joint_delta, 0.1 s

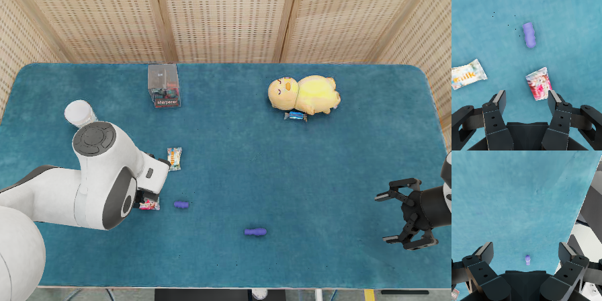R joints 6 0 -40 -140 25 117 -4, 364 -399 151, -6 50 -86, -100 1 8, 85. L joints -26 6 16 -146 -4 152 55, 451 173 87, 0 0 -100, -96 29 0, 56. Camera 255 -50 858, 36 2 -93, 1 -100 -2

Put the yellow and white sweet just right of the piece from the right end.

L518554471576484476721500
